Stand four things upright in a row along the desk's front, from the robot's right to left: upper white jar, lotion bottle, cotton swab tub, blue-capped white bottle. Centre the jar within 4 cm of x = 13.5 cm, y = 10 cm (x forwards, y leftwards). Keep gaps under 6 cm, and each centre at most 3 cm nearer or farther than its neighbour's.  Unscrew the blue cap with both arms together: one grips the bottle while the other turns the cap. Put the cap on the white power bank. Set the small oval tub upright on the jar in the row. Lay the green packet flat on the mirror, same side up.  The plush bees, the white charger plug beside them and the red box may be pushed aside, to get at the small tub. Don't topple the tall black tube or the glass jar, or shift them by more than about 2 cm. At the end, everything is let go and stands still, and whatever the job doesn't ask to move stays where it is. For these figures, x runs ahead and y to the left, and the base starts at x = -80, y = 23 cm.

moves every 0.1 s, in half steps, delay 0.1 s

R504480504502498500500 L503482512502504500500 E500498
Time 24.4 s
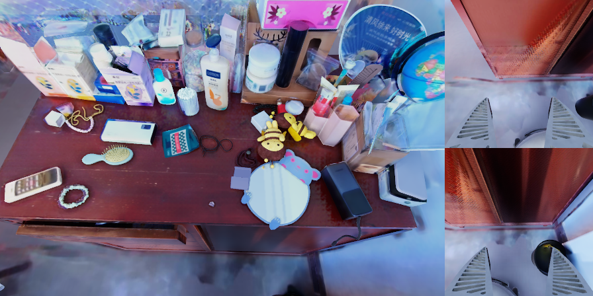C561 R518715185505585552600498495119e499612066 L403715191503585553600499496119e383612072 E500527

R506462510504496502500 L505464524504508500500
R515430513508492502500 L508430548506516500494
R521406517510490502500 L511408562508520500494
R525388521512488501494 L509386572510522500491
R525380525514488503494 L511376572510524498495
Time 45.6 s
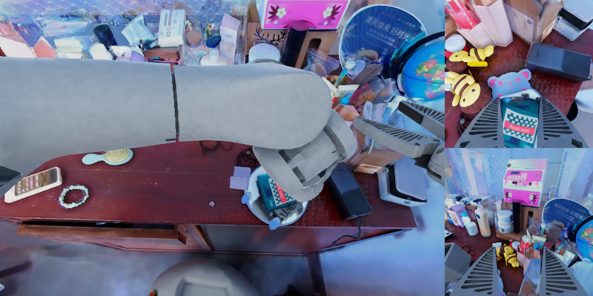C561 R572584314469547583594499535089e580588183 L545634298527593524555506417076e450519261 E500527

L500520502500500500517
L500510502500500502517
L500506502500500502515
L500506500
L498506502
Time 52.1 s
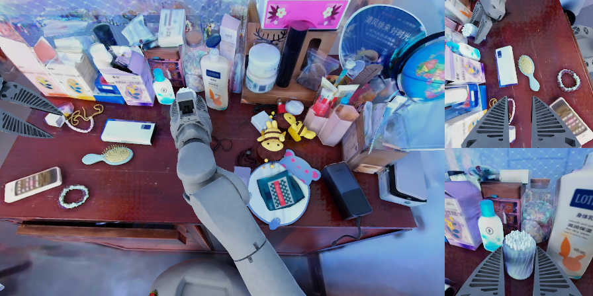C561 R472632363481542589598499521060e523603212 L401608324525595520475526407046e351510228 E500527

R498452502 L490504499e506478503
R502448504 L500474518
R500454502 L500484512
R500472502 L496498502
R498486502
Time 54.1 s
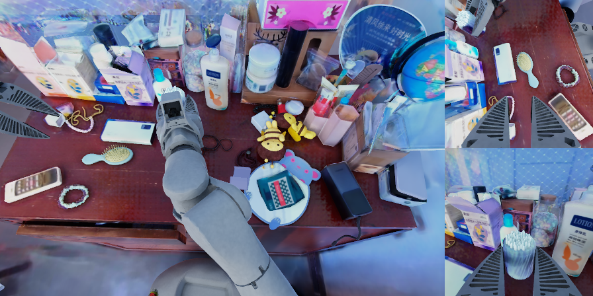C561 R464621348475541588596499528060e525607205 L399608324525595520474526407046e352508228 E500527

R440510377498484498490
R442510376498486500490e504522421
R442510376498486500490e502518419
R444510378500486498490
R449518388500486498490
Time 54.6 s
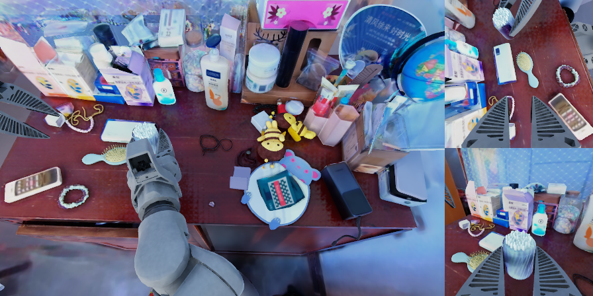C561 R451621321465541584592499539060e527611189 L399608324525595520474526407046e352508228 E500527

R455528399500488498490
R476542443
R493552477
R501546494
R499534494
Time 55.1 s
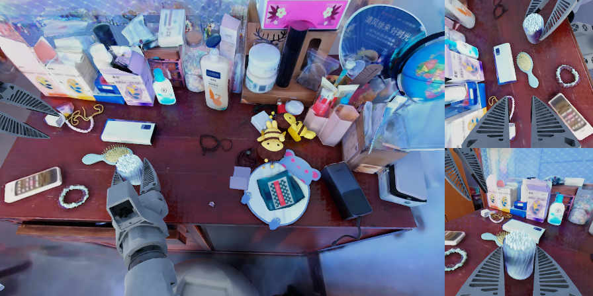C561 R443629306460541582590499545060e532613178 L399608324525595520474526407046e352508228 E500527

R499518496500500500517
R498510496500498500517
R498506496500498500513
R499504496e493500493
R499502496e491500493
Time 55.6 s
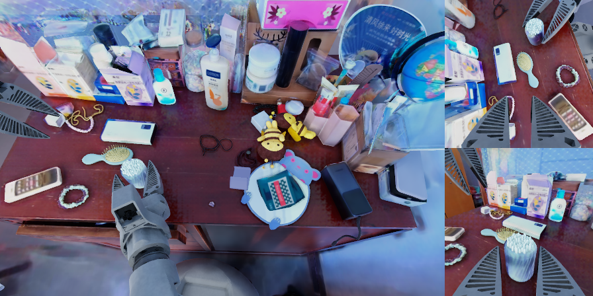C561 R443631305459541582589499545075e533612177 L399608324525595520474526407046e352508228 E500527

R499502496
R500500500
hold
hold
hold
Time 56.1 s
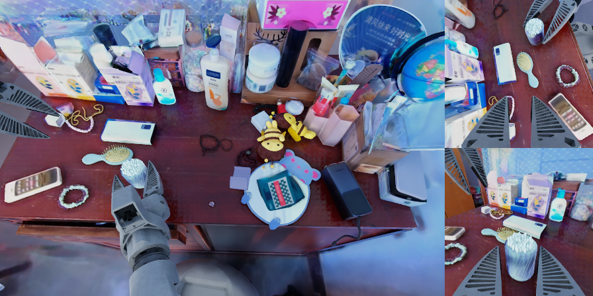C561 R443631305459541582589499545075e532613176 L399608324525595520474526407046e352508228 E500527

hold
hold
R500482500
R500464500
R499430504
R501406508
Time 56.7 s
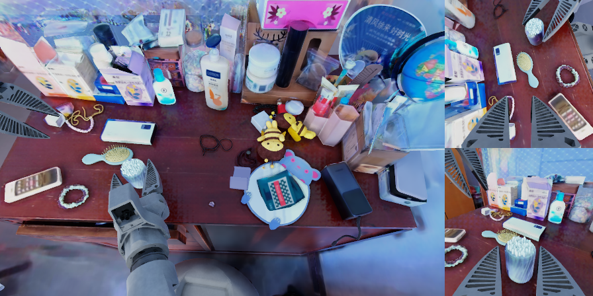C561 R444625305460542581589498545075e530612180 L399608324525595520474526407046e352508228 E500527

R516420548
R529448587
R538478608500502500500
R541494612502502500500
R543502613504506501494
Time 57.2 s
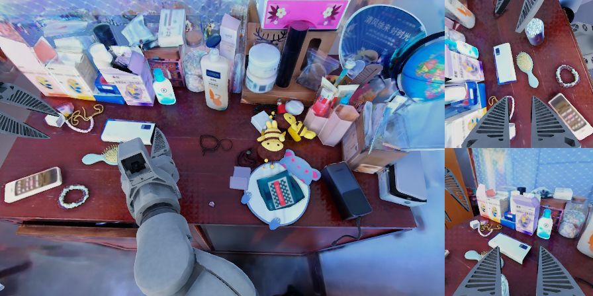C561 R452615325461542582590499544075e526610194 L399608324525595520474526407046e352508228 E500527

R547506617506508503494
R544508603506510503492
R542508593506512501500
R527504565504508501500
R516498542
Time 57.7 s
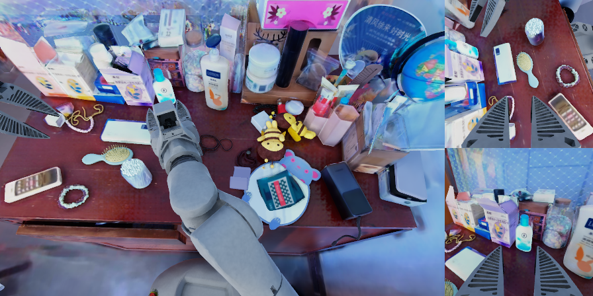C561 R461619348466538586593499537064e528607204 L399608324525595520474526407046e352508228 E500527

R507496521
R503494510
R501494504
R501494504
R501494504
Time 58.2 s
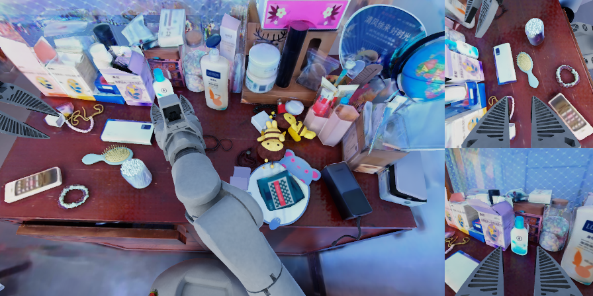C561 R462619350467538586593499536064e528606207 L399608324525595520474526407046e352508228 E500527

hold
hold
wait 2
R494508513
R489516528
R479524543
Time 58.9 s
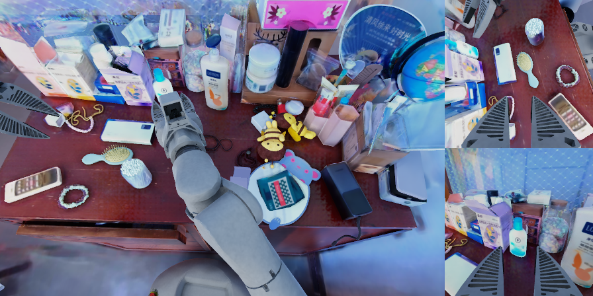C561 R462620353467537587593499536064e527605209 L399608324525595520474526407046e352508228 E500527

R473528554
R473526556
R473524554
R476522549
R477518543
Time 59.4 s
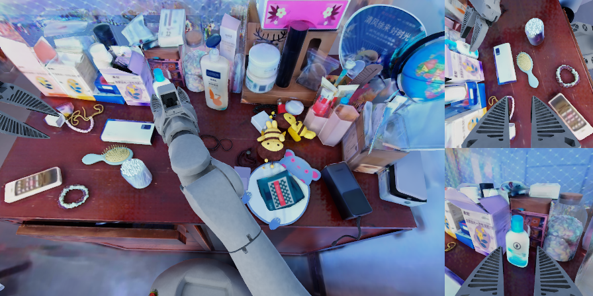C561 R457627367467537587593499536064e521601217 L399608324525595520474526407046e352508228 E500527

R480514533
R483510524
R489506511502498500460
R492500503502498500460
R496502499500500498467
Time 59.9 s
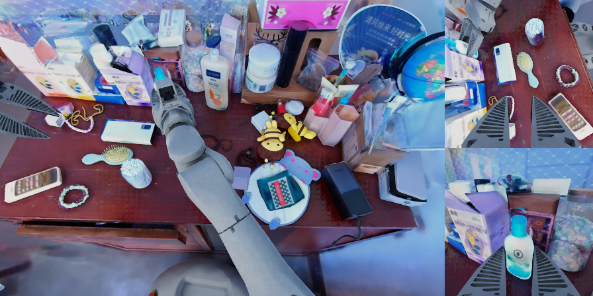C561 R455629372466537587593499536053e518598221 L399608324525595520474526407046e352508228 E500527

R498502498500500498468
R496502499500500500468
R496502499
hold
hold
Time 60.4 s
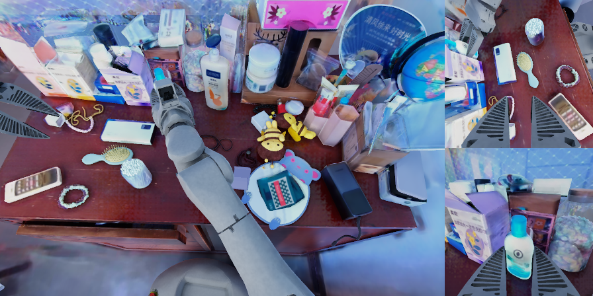C561 R454629372467537587593499536052e518597221 L399608324525595520474526407046e352508228 E500527

R499478496
R501454494
R505448491
R511452491
R509474495
R506494497
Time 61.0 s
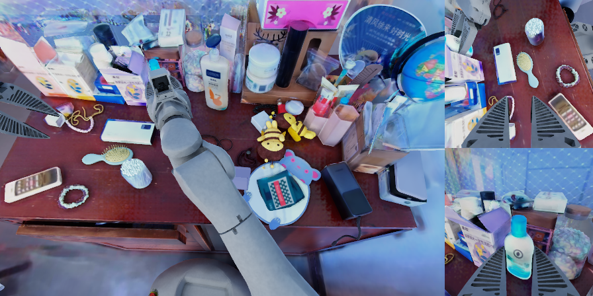C561 R454619370466536587593498537052e519597222 L399608324525595520474526407046e352508228 E500527

R504502499
R504502499
R504502499
hold
hold
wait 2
